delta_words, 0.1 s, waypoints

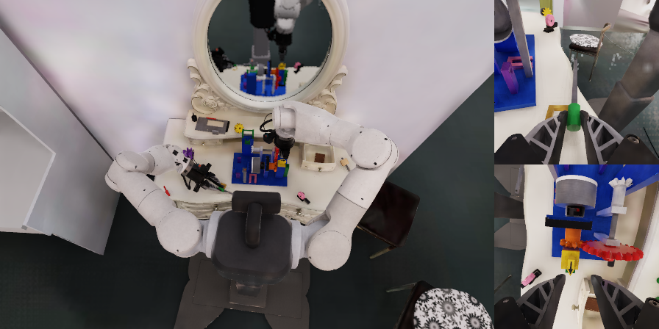R 158 1037 605, 4 100 2, -3 -2 100, 33. L -121 1206 519, 78 52 -35, -34 -13 -93, 14. Camera 1242, 1 88 47, 100 -1 0

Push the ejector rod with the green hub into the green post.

R right 2 up 6 away 5 tipaway 1 ccw 5 tipright 2 open 1 L left 3 up 19 away 2 cw 1 close 14
